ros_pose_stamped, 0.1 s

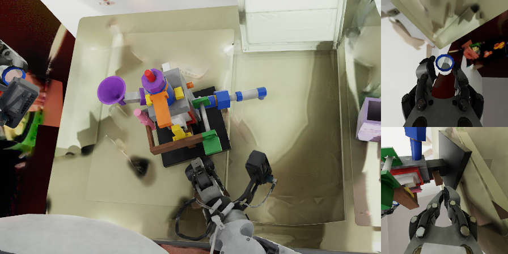R 301 -8 52, 80 51 -32, -27 -17 -95, 0. L 379 267 310, 41 -3 -91, -71 63 -33, 39. Camera 105 -205 847, 31 25 -92, 11 -97 -23
right_pose: {position: {x: 0.3011, y: -0.0080, z: 0.0522}, orientation: {x: -0.710, y: 0.394, z: -0.280, w: 0.511}}
right_gripper: {position: 0.0000}
left_pose: {position: {x: 0.3790, y: 0.2670, z: 0.3097}, orientation: {x: -0.420, y: 0.883, z: -0.101, w: 0.182}}
left_gripper: {position: 0.0386}

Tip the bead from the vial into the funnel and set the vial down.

right_pose: {position: {x: 0.3012, y: -0.0081, z: 0.0522}, orientation: {x: -0.710, y: 0.394, z: -0.280, w: 0.511}}
left_pose: {position: {x: 0.3820, y: 0.2948, z: 0.3128}, orientation: {x: -0.456, y: 0.870, z: -0.122, w: 0.146}}
left_gripper: {position: 0.0000}
